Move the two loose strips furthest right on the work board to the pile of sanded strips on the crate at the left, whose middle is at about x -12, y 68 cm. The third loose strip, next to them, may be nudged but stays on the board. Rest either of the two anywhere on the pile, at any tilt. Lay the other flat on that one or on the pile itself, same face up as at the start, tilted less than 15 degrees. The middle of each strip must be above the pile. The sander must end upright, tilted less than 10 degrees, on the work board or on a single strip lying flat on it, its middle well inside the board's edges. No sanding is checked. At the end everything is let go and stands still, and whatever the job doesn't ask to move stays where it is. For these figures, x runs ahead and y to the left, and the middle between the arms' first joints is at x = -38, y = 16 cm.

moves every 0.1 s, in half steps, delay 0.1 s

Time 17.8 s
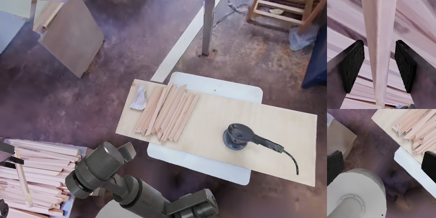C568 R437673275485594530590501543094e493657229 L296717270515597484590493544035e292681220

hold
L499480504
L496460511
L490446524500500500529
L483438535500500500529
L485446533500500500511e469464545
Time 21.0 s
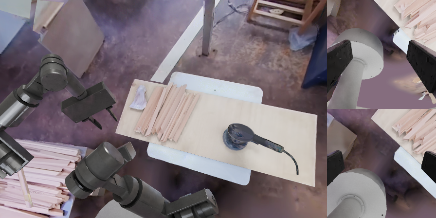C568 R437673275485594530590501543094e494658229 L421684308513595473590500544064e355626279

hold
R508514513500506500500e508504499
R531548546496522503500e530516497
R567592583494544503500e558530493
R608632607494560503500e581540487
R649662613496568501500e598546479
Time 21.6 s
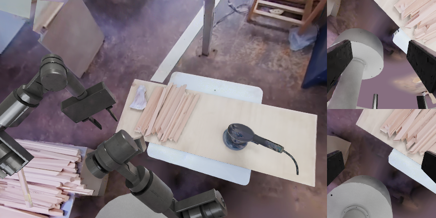C568 R446686288490594531598504521094e502661228 L421684308513595473590500544064e355626279

R684680601498572498500e605546472
R702678578501568496500e602542464
R702660548503558493500e592534464
R672626524503544491500e572524469
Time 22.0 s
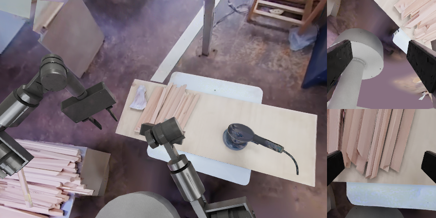C568 R485723308507595532595503469094e521670223 L421684308513595473590500544064e355626279

R607574510501526494500e542512481
R541526502500510498500e515504492
R508504501
hold
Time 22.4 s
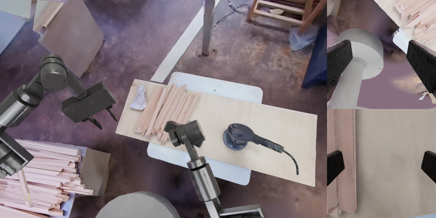C568 R504738310516594530589500454094e530673219 L421684308513595473590500544064e355626279

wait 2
R500502500
R502504500
R502504500
R502504498
R502504498
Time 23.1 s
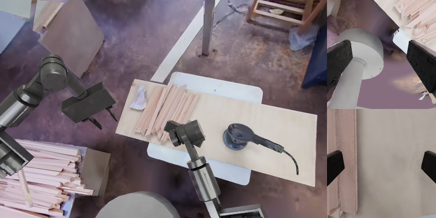C568 R504738310515594530589500454094e530673219 L421684308513595473590500544064e355626279

R502504500502502500500
R504506499
R502506498
R502504500
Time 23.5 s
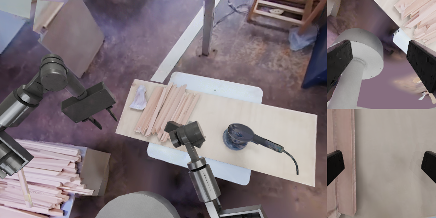C568 R504739310516594531588501453094e530674218 L421684308513595473590500544064e355626279

R502504500
R502506500
R500506500
R500506498
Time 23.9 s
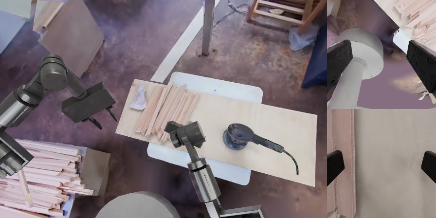C568 R504739310515594531588501453094e530674218 L421684308513595473590500544064e355626279

R500506500
R500506500
R502504500
R502504500
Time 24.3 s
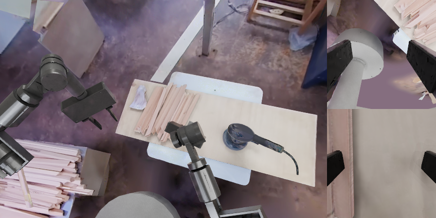C568 R505740310516594531588501453094e530674218 L421684308513595473590500544064e355626279

R500506500
R500506500
R500500500
R500500500
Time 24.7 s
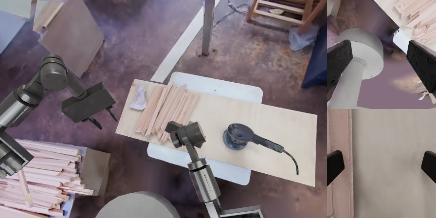C568 R504740311515594532588501453094e530674218 L421684308513595473590500544064e355626279

R500500498
hold
hold
hold
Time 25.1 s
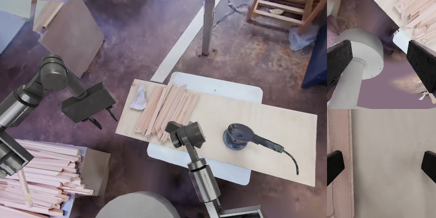C568 R504740310516594531588501452094e530674218 L421684308513595473590500544064e355626279

R502504500
R502504500500500500460
R500502500500500500460
R500500500500500500460
R506500497500498498460
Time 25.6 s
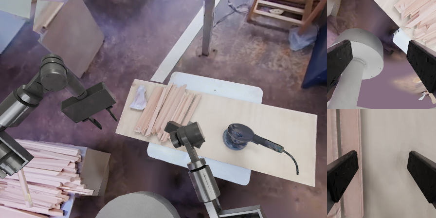C568 R504740311515594532588502452051e530674218 L421684308513595473590500544064e355626279

R500498498500500500471
R502500500500500500488
hold
hold
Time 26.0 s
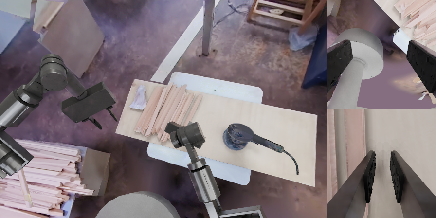C568 R504741310515594531588501453016e530674218 L421684308513595473590500544064e355626279

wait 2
R500494500
R500486500
R474470514500500500525
R450458528500500500525
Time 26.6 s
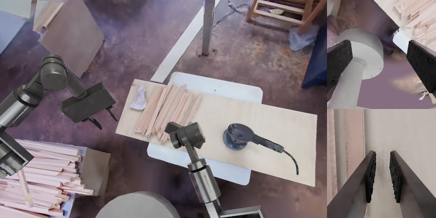C568 R504739310516594530588501453024e529674218 L421684308513595473590500544064e355626279

R465472520500500500507
R491492505
hold
hold
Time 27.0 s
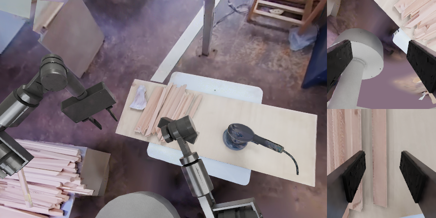C568 R498734313515594531588501453040e525670223 L421684308513595473590500544064e355626279

hold
R499510506500500500491
R500520512500498500491
R500522516
